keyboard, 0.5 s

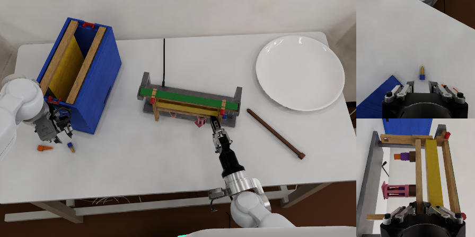R 101 945 428, -31 -7 95, -2 -100 -8, 14. L -355 1010 377, 1 100 2, -85 1 -52, 32. Camera 1081, 0 91 40, 100 0 0

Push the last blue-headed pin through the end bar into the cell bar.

R> x14 L> a3 f1 w1 x1
